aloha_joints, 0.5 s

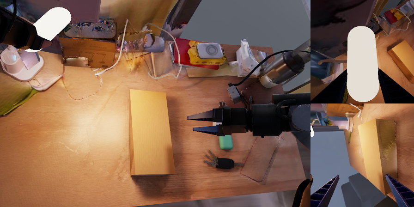R joints -17 -55 25 -102 -110 54 -74, 326 -93 173, 18 84 -51, -11 -49 -86, 103. L joints -48 59 -6 -65 85 85 123, 520 322 283, 39 -50 -77, -60 -78 20, 60. Camera 145 216 871, 32 -26 -91, -8 -97 24
[-0.844, 1.033, -0.099, -1.133, 1.482, 1.477, 2.140, 0.58, -0.302, -0.959, 0.429, -1.785, -1.912, 0.950, -1.287, 1.00]

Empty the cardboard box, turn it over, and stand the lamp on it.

[-0.820, 1.091, -0.053, -1.213, 1.519, 1.530, 2.087, 0.19, -0.302, -0.959, 0.429, -1.785, -1.912, 0.950, -1.287, 1.00]
